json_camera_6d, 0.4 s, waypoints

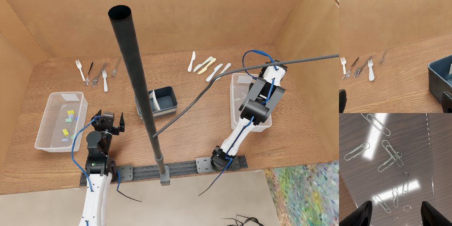R 437 -69 1007, 2 44 90, 95 28 -16, 49. L -265 3 887, 5 -83 56, 98 14 12, 93. Camera 965, -2 -46 -89
{"right": {"position": [0.437, -0.069, 1.007], "rotation": [0.320, -0.853, 0.412, 0.947, 0.277, -0.162], "gripper": 0.049}, "left": {"position": [-0.265, 0.003, 0.887], "rotation": [0.181, -0.543, -0.820, 0.982, 0.145, 0.121], "gripper": 0.093}}

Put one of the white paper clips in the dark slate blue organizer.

{"right": {"position": [0.435, -0.048, 1.026], "rotation": [0.360, -0.826, 0.434, 0.933, 0.312, -0.180], "gripper": 0.051}, "left": {"position": [-0.265, 0.003, 0.887], "rotation": [0.181, -0.543, -0.820, 0.982, 0.145, 0.122], "gripper": 0.093}}
